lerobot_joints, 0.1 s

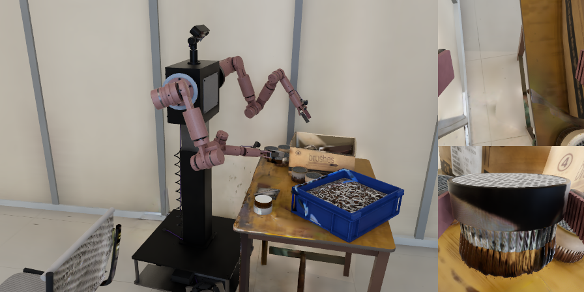R joints -68 85 21 -98 -46 45 63, 418 30 123, 71 67 -23, 70 -69 18, 75. L joints -109 -87 95 -131 -1 113 -22, 551 442 199, 58 0 -82, -1 -100 0, 81. Torso joints 140. Base. Camera 742 -1854 856, -29 89 -34, 95 31 0
{"right_j1.pos": -68.4, "right_j2.pos": 85.2, "right_j3.pos": 21.2, "right_j4.pos": -98.2, "right_j5.pos": -46.0, "right_j6.pos": 44.7, "right_j7.pos": 62.6, "right_grip.pos": 93, "left_j1.pos": -108.6, "left_j2.pos": -87.2, "left_j3.pos": 95.2, "left_j4.pos": -131.3, "left_j5.pos": -0.7, "left_j6.pos": 113.4, "left_j7.pos": -22.0, "left_grip.pos": 100, "t1.pos": 140.2, "forward.pos": 0.0, "left.pos": 0.0, "turn_left.pos": 0.0}

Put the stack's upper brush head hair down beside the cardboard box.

{"right_j1.pos": -77.3, "right_j2.pos": 90.2, "right_j3.pos": 26.2, "right_j4.pos": -89.6, "right_j5.pos": -70.0, "right_j6.pos": 35.0, "right_j7.pos": 80.0, "right_grip.pos": 42, "left_j1.pos": -108.6, "left_j2.pos": -87.2, "left_j3.pos": 95.2, "left_j4.pos": -131.3, "left_j5.pos": -0.7, "left_j6.pos": 113.4, "left_j7.pos": -22.0, "left_grip.pos": 100, "t1.pos": 140.2, "forward.pos": 0.0, "left.pos": 0.0, "turn_left.pos": 0.0}
